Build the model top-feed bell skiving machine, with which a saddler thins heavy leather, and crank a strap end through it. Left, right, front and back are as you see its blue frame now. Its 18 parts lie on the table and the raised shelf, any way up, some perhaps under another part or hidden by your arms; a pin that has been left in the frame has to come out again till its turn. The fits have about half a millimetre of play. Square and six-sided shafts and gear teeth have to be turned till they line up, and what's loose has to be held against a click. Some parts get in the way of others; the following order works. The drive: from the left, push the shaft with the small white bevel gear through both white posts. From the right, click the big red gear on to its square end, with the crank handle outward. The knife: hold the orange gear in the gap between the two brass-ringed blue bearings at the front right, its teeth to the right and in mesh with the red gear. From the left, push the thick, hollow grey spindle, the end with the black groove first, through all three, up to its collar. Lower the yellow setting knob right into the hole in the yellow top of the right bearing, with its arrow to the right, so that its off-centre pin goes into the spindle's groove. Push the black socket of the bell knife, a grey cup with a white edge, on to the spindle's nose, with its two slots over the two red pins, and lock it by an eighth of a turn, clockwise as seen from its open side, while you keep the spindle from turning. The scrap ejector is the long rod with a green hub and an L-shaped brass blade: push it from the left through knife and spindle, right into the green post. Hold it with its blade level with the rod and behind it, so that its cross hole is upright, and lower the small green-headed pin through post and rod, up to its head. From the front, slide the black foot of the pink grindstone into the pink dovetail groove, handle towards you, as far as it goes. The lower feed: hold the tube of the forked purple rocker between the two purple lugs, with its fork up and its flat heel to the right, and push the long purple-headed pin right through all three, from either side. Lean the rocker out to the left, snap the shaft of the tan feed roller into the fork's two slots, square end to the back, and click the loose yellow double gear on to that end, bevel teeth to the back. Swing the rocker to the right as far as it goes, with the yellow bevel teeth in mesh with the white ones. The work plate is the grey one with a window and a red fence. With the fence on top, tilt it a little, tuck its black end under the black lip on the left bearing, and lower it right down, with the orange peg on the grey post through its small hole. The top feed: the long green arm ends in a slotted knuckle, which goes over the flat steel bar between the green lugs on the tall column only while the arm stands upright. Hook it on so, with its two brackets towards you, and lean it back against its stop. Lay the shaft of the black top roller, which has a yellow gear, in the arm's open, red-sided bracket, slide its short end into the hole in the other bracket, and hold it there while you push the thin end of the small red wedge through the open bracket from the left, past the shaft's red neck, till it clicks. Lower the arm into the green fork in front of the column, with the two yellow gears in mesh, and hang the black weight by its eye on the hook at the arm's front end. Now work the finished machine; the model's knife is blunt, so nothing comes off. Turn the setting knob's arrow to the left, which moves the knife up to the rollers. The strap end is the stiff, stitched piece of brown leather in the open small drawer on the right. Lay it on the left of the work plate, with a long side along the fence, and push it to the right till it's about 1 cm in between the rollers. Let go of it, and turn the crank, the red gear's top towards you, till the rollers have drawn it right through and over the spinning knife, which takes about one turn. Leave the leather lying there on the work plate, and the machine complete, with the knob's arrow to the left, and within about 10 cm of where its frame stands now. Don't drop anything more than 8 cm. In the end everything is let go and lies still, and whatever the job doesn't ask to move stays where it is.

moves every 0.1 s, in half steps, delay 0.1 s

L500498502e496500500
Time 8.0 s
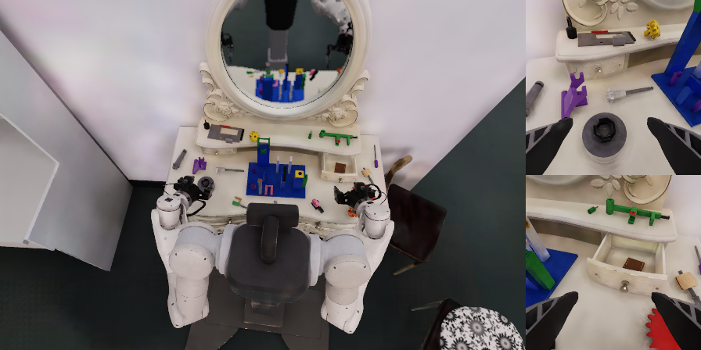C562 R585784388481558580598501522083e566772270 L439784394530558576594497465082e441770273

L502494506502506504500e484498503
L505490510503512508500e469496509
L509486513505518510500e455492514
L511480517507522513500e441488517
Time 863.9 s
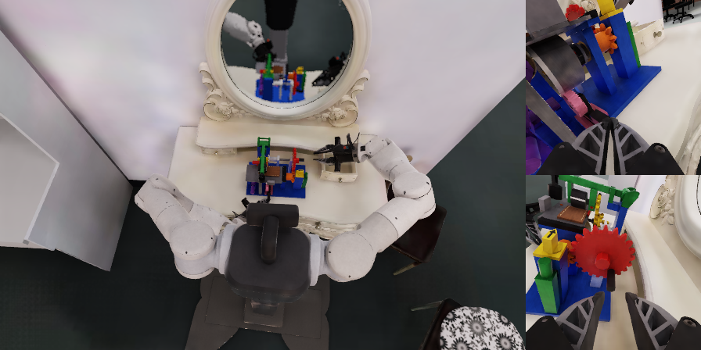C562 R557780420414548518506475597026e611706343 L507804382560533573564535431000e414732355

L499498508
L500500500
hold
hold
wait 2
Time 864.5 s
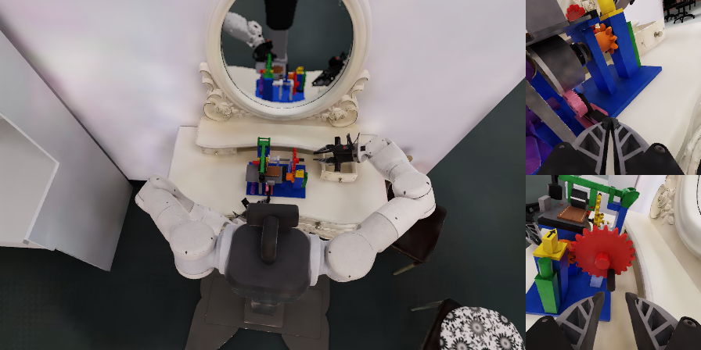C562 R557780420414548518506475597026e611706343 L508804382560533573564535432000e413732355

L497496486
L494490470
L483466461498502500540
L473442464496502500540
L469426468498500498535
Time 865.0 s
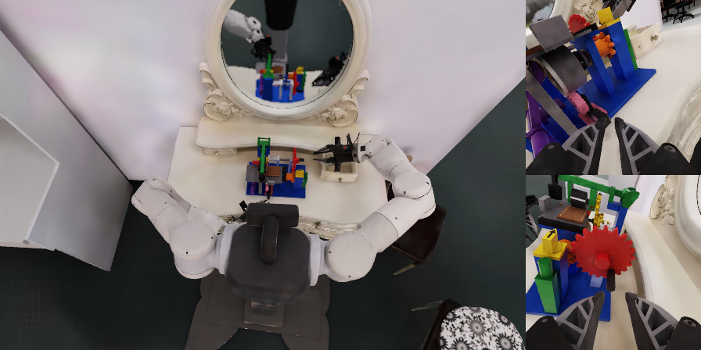C562 R557780420414548518506475597026e611706343 L504798377560533573564536432031e409729352

L471424466498500498514
L471426468
L473426468
L486456479
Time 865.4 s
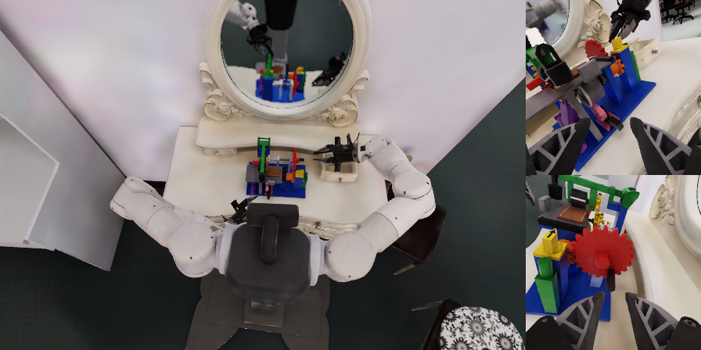C562 R557780420414548518506475597026e611706343 L498785372560533573564535432044e400720346

L497484492
hold
hold
hold
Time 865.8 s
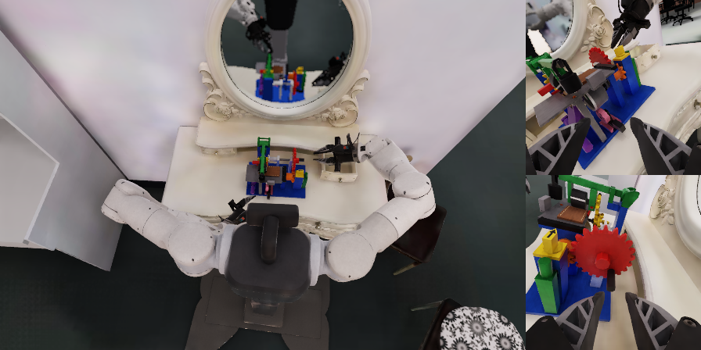C562 R557780420414548518506475597026e611706343 L497781370560533573564535432044e397717342

hold
hold
hold
hold
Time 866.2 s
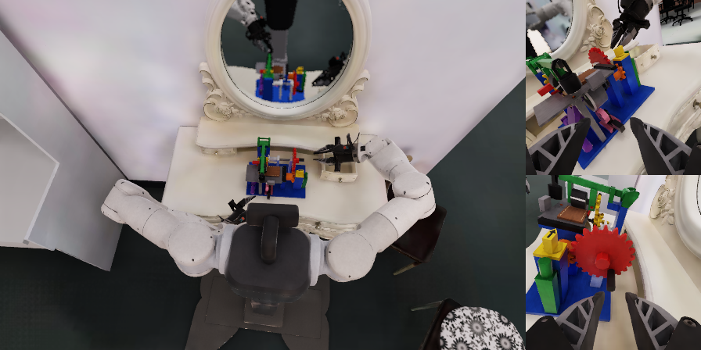C562 R557780420414548518506475597026e611706343 L497781370560533573564535432044e397717342

hold
hold
hold
hold
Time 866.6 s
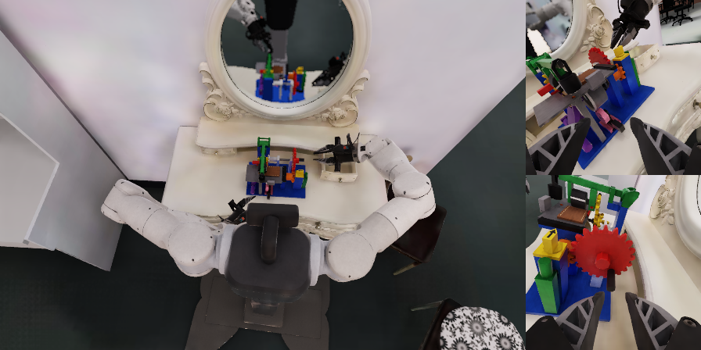C562 R557780420414548518506475597026e611706343 L497781370560533573564535432044e397717342

hold
hold
hold
hold
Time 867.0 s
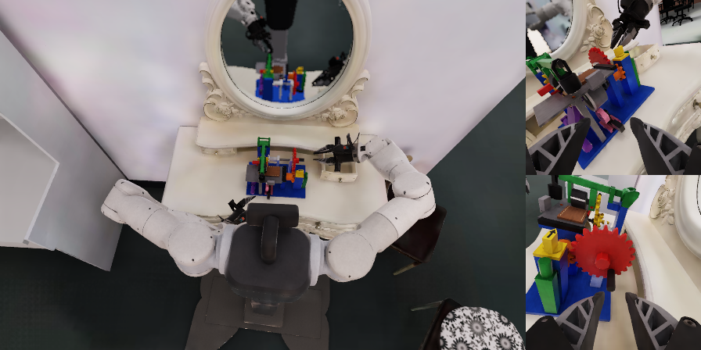C562 R557780420414548518506475597026e611706343 L497781370560533573564535432044e397717342

done
